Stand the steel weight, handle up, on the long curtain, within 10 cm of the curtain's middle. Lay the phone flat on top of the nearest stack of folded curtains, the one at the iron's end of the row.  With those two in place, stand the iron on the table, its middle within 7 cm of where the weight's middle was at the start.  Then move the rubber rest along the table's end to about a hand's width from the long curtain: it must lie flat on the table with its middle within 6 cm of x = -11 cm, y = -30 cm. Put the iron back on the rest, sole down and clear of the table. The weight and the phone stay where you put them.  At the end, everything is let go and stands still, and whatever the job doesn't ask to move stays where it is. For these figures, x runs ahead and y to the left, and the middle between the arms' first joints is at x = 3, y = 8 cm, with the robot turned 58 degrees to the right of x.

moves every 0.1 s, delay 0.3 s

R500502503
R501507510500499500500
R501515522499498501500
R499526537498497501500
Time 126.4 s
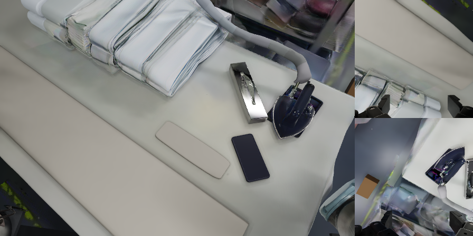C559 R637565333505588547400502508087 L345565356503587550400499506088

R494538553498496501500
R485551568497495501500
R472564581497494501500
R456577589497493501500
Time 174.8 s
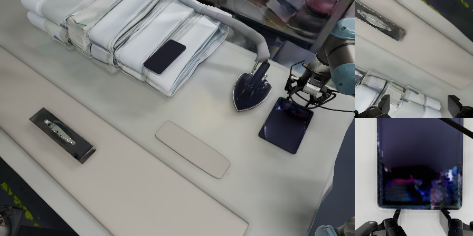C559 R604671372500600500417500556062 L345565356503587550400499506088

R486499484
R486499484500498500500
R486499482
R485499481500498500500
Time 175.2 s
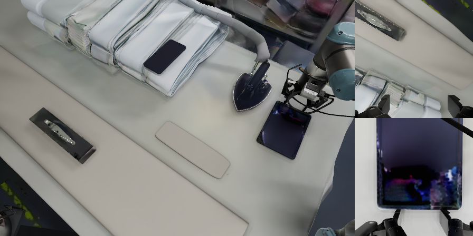C559 R600671368500600499416500554062 L345565356503587550400499506088

R487499484
R487499483
R488499483
R487499482500499500500
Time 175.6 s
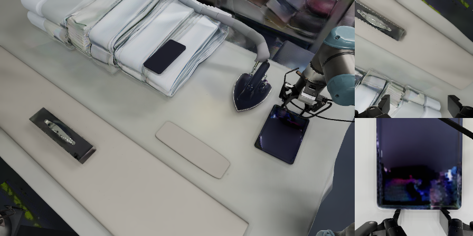C559 R597671364500600499415500553062 L345565356503587550400499506088

R487499480
R488499483
R488499482
R488499482
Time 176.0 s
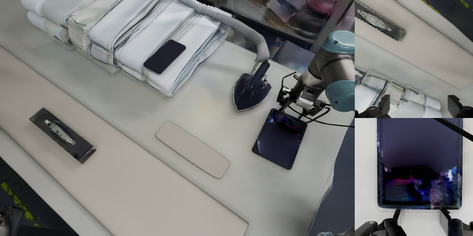C559 R593671359500600499415501552062 L345565356503587550400499506088

R488499481
R488499480
R489499483
R489499482
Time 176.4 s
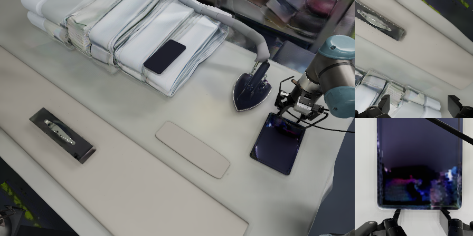C559 R591670355500600499415501552062 L345565356503587550400499506088

R489499482501501501500
R489499480
R488499479
R489500481
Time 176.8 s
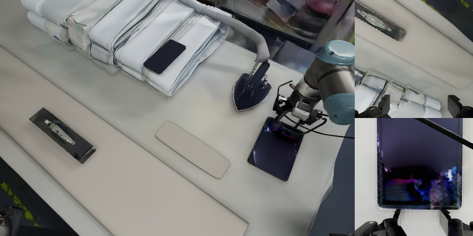C559 R588670351500600499415501552062 L345565356503587550400499506088

R489500481500502500500
R489500480
R489500479500503500500
R488500477
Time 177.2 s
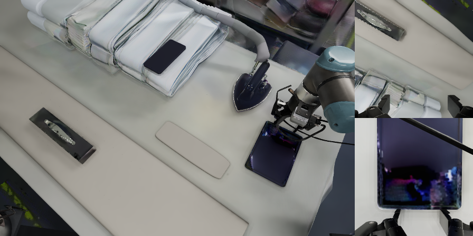C559 R586670346500600500415500553062 L345565356503587550400499506088

R490500480
R489501479499503500500
R489501478499503500500
R500500500500500500500
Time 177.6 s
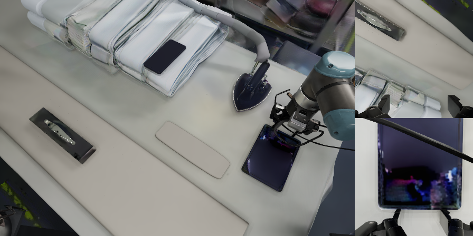C559 R584670342500600501416500555062 L345565356503587550400499506088

hold
R502500504
R502499504
R504499508
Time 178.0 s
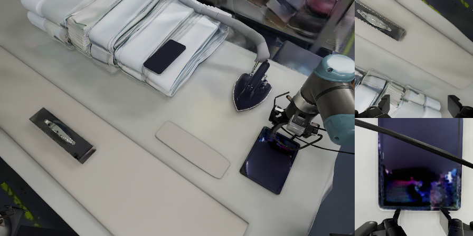C559 R582669340500600501417500556062 L345565356503587550400499506088

R503498507
R503498506
R502499504
R501499503
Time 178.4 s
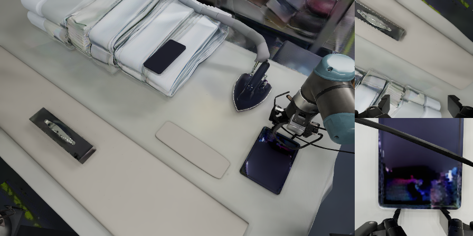C559 R583670341500600501417500555062 L345565356503587550400499506088

R504485508
R508471512
R508472512
R506477509
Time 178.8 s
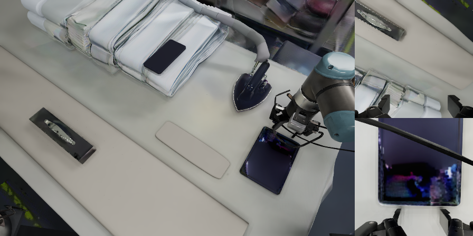C559 R583669342500600501416500555062 L345565356503587550400499506088

R504486506
R502492503
R501496502
R500497501
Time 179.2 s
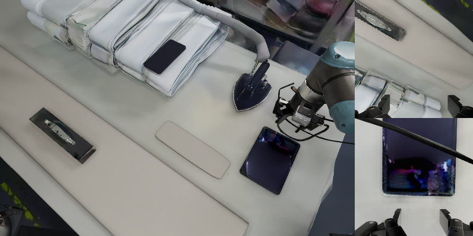C559 R585663344500600501416500555062 L345565356503587550400499506088

R500498501
hold
hold
hold
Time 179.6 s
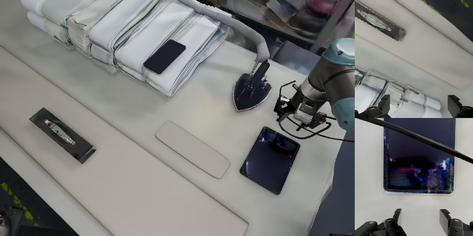C559 R585662344500600501416500555062 L345565356503587550400499506088

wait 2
R499501500500498500500
R496501500500494500500
R492502500500487500500
R486503500500479500500
R481503500500471500500
R477504500500464500500
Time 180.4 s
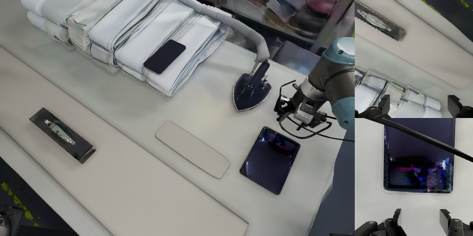C559 R585662345500600501415499553062 L345565356503587550400499506088

R473504499499458500500
R470505499499453500500
R467505498499450499500
R466506497499448499500
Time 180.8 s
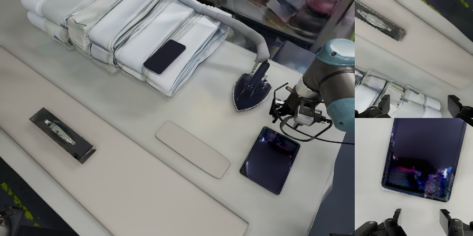C559 R581663345500600501406499534062 L345565356503587550400499506088

R466506497500448499500
R468506496500450500500
R471505497500454500500
R474504497500460500500
